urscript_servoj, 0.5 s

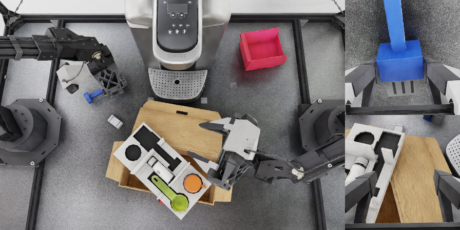R joints 29 -8 35 -73 47 100, -57 -42 228, 37 78 -50, 91 -42 0, 61. L joints 33 6 40 -1 46 -173, 159 211 31, -1 1 -100, 89 45 -1, 45. Camera -165 1 815, 27 2 -96, 1 -100 -2
servoj([0.5030, -0.1462, 0.6149, -1.2794, 0.8259, 1.7476]) # right
rq_move(36) # right
servoj([0.5815, 0.1065, 0.6992, -0.0158, 0.7992, -3.0178]) # left
rq_move(94) # left

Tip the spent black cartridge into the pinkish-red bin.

servoj([0.5030, -0.1462, 0.6149, -1.2794, 0.8274, 1.7476]) # right
rq_move(38) # right
servoj([0.4728, -0.0455, 0.6331, -0.0111, 0.9872, -2.9862]) # left
rq_move(142) # left
